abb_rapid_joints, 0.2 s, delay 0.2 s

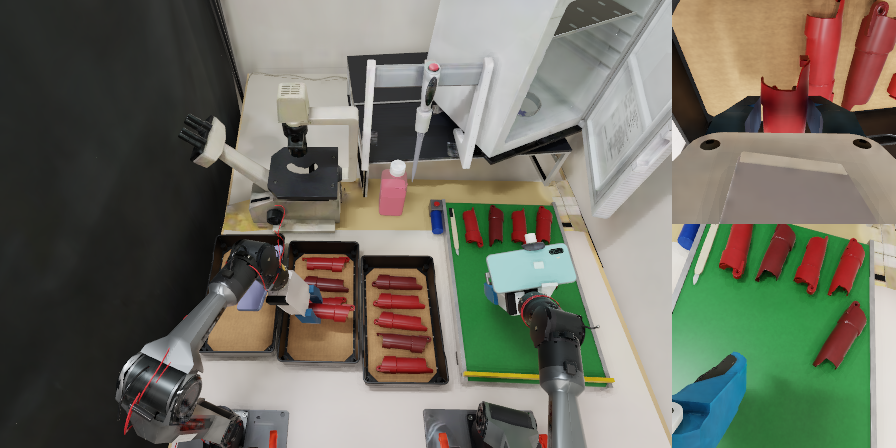R joints -14 51 -41 5 42 113, 279 -341 149, 66 -13 -74, 5 -97 22, 48. L joints -20 85 -63 -13 65 35, 246 92 98, 8 -27 -96, 99 -6 10, 33. Camera -117 25 1007, 56 2 -83, 1 -100 -2
T_ROB_R: MoveAbsJ [-14.4,51.2,-40.6,4.9,42.1,112.9], vmax, fine, tool0;
T_ROB_R: g_MoveTo 48.0;
T_ROB_L: MoveAbsJ [-19.8,84.8,-62.7,-13.5,65.0,34.7], vmax, fine, tool0;
T_ROB_L: g_MoveTo 33.4;

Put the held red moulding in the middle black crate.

T_ROB_R: MoveAbsJ [-24.8,61.4,-45.0,8.7,38.3,113.9], vmax, fine, tool0;
T_ROB_R: g_MoveTo 49.4;
T_ROB_L: MoveAbsJ [-18.4,84.2,-62.0,-12.7,66.6,33.5], vmax, fine, tool0;
T_ROB_L: g_MoveTo 26.8;
